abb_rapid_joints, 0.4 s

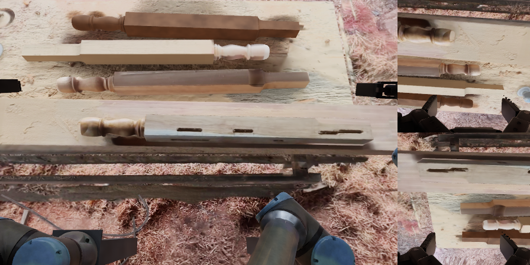R joints 44 -126 110 -96 -70 -41, 377 -438 426, 49 0 -87, 1 100 0, 87. L joints 71 -126 111 -104 -82 -19, 379 421 431, 49 -2 -87, -4 100 -4, 88. Camera 65 -20 1008, 33 -1 -94, -1 -100 1
T_ROB_R: MoveAbsJ [43.8,-126.3,110.2,-95.8,-69.9,-41.2], vmax, fine, tool0;
T_ROB_R: g_MoveTo 87.4;
T_ROB_L: MoveAbsJ [71.0,-126.0,111.0,-103.5,-82.1,-18.7], vmax, fine, tool0;
T_ROB_L: g_MoveTo 87.6;

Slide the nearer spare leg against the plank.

T_ROB_L: MoveAbsJ [68.2,-123.1,110.5,-102.8,-81.7,-26.2], vmax, fine, tool0;
